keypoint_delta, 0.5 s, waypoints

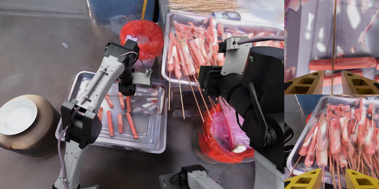R 206 360 281, -6 52 85, 100 0 7, 27. L -7 671 393, 21 98 0, 4 -1 -100, 20. Camera 996, 6 87 49, 100 -6 0

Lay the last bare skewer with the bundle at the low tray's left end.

R500500500496500500505500500 L512554498497500493499500502
